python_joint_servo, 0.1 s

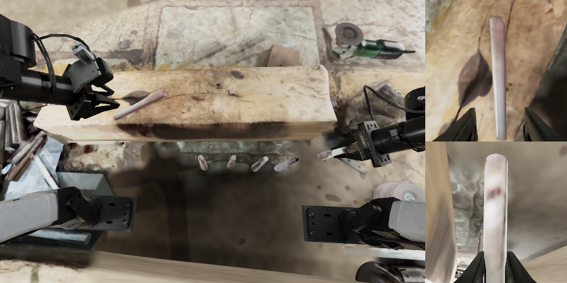R joints -24 94 39 -53 -26 45, 176 -306 11, -8 51 -86, -96 -27 -8, 17. L joints 11 79 46 -43 32 66, 268 270 92, 28 -49 -82, -86 -51 1, 37. Camera 47 2 533, 27 3 -96, 4 -100 -2
right.servo_j([-0.411, 1.640, 0.682, -0.918, -0.456, 0.791])
right.gripper.move(0.017)
left.servo_j([0.187, 1.387, 0.796, -0.758, 0.563, 1.150])
left.gripper.move(0.037)

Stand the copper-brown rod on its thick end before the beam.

right.servo_j([-0.441, 1.774, 0.639, -0.904, -0.601, 0.829])
right.gripper.move(0.000)
